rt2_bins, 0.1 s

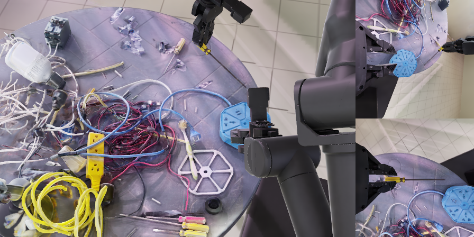R 400 -238 99, 9 4 -100, 35 94 7, 18. L 180 33 107, 29 -60 -75, -90 -43 -1, 33. Camera 66 798 1192, 22 -55 -80, -93 -37 0

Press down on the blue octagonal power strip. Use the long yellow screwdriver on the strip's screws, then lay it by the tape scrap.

0 131 124 118 129 140 124 255 128 128 128 128 128 128 180
